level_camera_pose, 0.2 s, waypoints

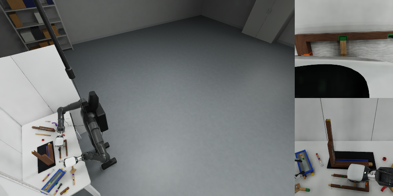R -1049 1683 803, -1 100 -1, 39 -1 -92, 10, tips -57 138 170, -52 170 164, -41 122 106, -58 127 97, -85 124 93. L -878 1522 577, -88 44 16, -44 -68 -59, 44, tips -5 120 188, -5 184 181, 5 124 115, 24 130 113, 45 130 116. Camera 1692, 0 72 70, 100 0 0
R238921451499600499539499408010t500500500i500500500m500500500r500500500l500500500 L280880394412544516456432441044t500500500i500500500m500500500r500500500l500500500

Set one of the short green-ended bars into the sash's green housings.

R238921451500600500539500408012i500499500 L280880394412544516456432441050t500501500
